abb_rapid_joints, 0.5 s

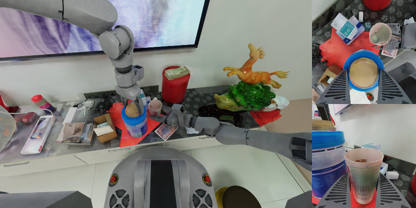R joints -20 -50 -82 -84 45 22 9, 496 33 68, 50 81 -32, 85 -52 0, 79. L joints -64 37 129 -105 -153 51 43, 420 136 198, 0 0 -100, -50 -87 0, 90. Base. Head 0 51. Camera 41 25 705, 63 0 -78, 0 -100 0
T_ROB_R: MoveAbsJ [-20.4,-49.7,-82.2,-84.2,45.2,22.0,9.4], vmax, fine, tool0;
T_ROB_R: g_MoveTo 79.0;
T_ROB_L: MoveAbsJ [-64.0,37.2,129.3,-105.2,-153.0,51.3,42.6], vmax, fine, tool0;
T_ROB_L: g_MoveTo 89.7;
Set_base [0.0,0.0,0.0];
Set_head [0.0,51.4];

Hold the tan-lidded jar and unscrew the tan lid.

T_ROB_R: g_MoveTo 38.2;
T_ROB_L: MoveAbsJ [-67.3,37.0,128.7,-104.5,-155.8,54.3,43.1], vmax, fine, tool0;
T_ROB_L: g_MoveTo 104.7;
Set_head [0.0,51.3];
